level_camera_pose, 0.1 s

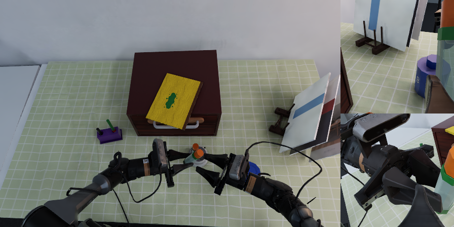R 46 706 209, -89 10 45, 46 33 82, 49. L -1 735 228, 97 18 19, 19 0 -98, 24. Camera 945, -7 88 48, 100 8 0
R511677302411510545546533582049 L500684307597518519519500402024

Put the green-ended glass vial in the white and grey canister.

R509678305413509548548533581050 L500684307597518519519500402000
